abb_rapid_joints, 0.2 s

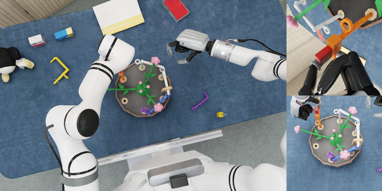R joints 61 -65 -11 -77 -98 55 54, 413 -131 209, -47 70 -54, 80 59 8, 27, tips -21 101 116, -37 125 138, -30 83 79, -44 83 63, -60 81 54. L joints -104 -87 -7 -40 -126 75 64, 452 84 171, 47 -63 -62, 2 71 -70, 9, tips 14 101 114, 41 112 136, 32 81 77, 43 81 61, 56 86 48. Camera 225 42 1008, 10 -2 -99, -24 -97 0
T_ROB_R: MoveAbsJ [60.6,-65.4,-10.9,-76.7,-97.7,55.2,53.8], vmax, fine, tool0;
T_ROB_R: g_MoveTo 26.8;
T_ROB_R: Set_thumb [-21.0,100.9,116.1];
T_ROB_R: Set_index [-37.4,124.8,138.4];
T_ROB_R: Set_middle [-30.5,82.7,79.1];
T_ROB_R: Set_ring [-44.2,83.4,63.2];
T_ROB_R: Set_little [-60.2,81.0,54.0];
T_ROB_L: MoveAbsJ [-104.0,-86.9,-6.7,-39.5,-125.7,75.2,64.1], vmax, fine, tool0;
T_ROB_L: g_MoveTo 8.6;
T_ROB_L: Set_thumb [14.5,101.0,113.8];
T_ROB_L: Set_index [41.5,111.8,136.2];
T_ROB_L: Set_middle [31.6,80.5,76.7];
T_ROB_L: Set_ring [42.8,80.7,61.3];
T_ROB_L: Set_little [56.0,86.0,48.3];

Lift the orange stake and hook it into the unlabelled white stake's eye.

T_ROB_R: g_MoveTo 33.5;
T_ROB_R: Set_thumb [-20.7,101.3,115.4];
T_ROB_R: Set_index [-37.4,124.6,138.4];
T_ROB_L: MoveAbsJ [-103.7,-86.2,-7.2,-41.0,-123.7,72.2,71.5], vmax, fine, tool0;
T_ROB_L: g_MoveTo 0.0;
T_ROB_L: Set_thumb [14.5,100.9,114.0];
T_ROB_L: Set_index [41.5,111.9,136.2];
